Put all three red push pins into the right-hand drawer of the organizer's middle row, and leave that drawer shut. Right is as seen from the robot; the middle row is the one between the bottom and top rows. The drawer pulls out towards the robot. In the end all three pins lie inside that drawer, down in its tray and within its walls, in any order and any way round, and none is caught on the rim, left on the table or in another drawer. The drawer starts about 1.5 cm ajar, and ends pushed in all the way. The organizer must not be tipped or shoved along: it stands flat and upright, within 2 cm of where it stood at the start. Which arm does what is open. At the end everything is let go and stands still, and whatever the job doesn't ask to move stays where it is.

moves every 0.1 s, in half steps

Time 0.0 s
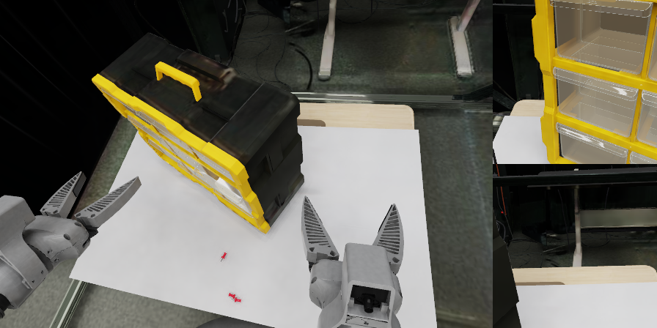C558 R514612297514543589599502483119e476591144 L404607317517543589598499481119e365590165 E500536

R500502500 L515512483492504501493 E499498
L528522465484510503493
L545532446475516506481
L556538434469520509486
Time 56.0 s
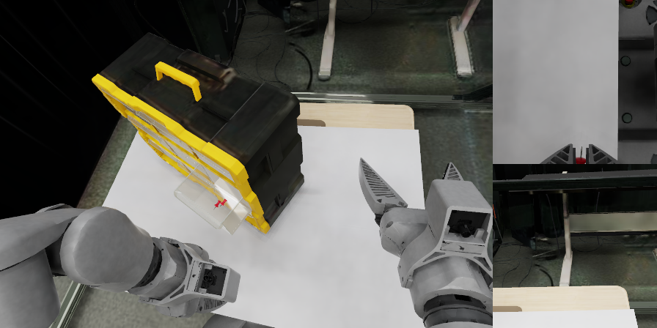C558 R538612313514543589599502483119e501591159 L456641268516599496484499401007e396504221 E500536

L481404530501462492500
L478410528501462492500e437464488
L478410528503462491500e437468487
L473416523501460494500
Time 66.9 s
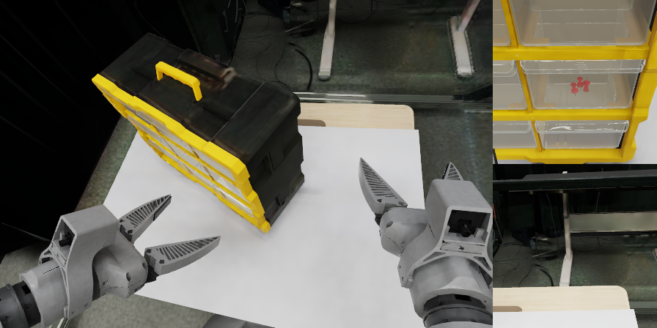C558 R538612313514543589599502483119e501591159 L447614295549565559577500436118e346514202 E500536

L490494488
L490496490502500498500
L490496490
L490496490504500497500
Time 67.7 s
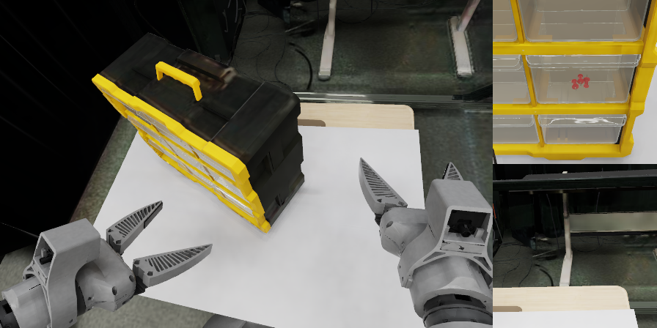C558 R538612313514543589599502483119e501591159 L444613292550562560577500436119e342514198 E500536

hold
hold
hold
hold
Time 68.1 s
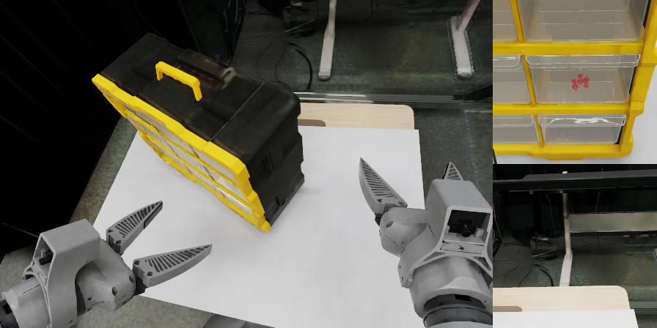C558 R538612313514543589599502483119e501591159 L444613292550562560577500436119e341514198 E500536

hold
hold
hold
hold
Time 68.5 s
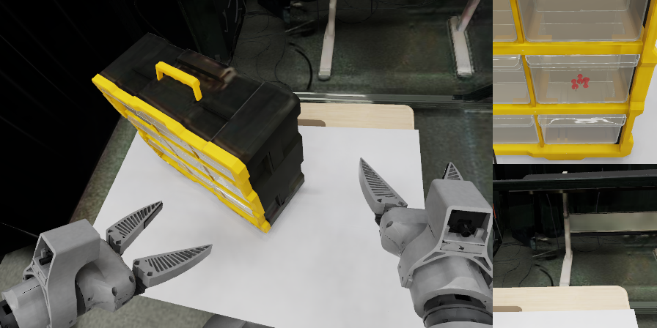C558 R538612313514543589599502483119e501591159 L444613292550562560577500436119e341514198 E500536

hold
hold
hold
hold
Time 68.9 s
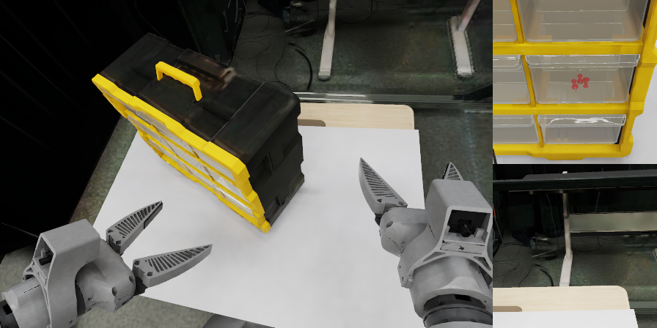C558 R538612313514543589599502483119e501591159 L444613292550562560577500436119e341514198 E500536

done
